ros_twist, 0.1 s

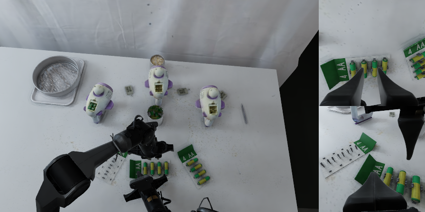R 210 52 42, 72 45 -53, 53 -85 0, 0. L 280 4 70, -5 -18 -98, 11 -98 18, 23. Camera 14 -20 1003, 46 2 -89, 9 -100 2

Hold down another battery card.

right_twist: {linear: {x: 0.000, y: 0.000, z: 0.000}, angular: {x: 0.00, y: 0.00, z: 0.00}}
right_gripper: {position: 0.000}
left_twist: {linear: {x: -0.005, y: -0.009, z: -0.079}, angular: {x: 0.11, y: 0.09, z: 0.03}}
left_gripper: {position: 0.022}
